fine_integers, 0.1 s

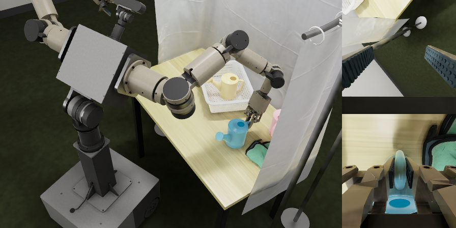R 498 -619 83, -28 10 -96, -34 -94 0, 15. L 599 308 336, 45 -35 -82, -37 76 -53, 76. Base. Camera -651 -992 1349, 56 41 -72, 59 -81 0
49845,-61869,8329,-30070,5344,4548,1509,59933,30846,33557,-7010,26067,-6745,7560,0,0,0

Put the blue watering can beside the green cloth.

49829,-61895,8274,-30073,5364,4550,4117,59931,30851,33558,-7021,26065,-6743,7560,-3,-5,4
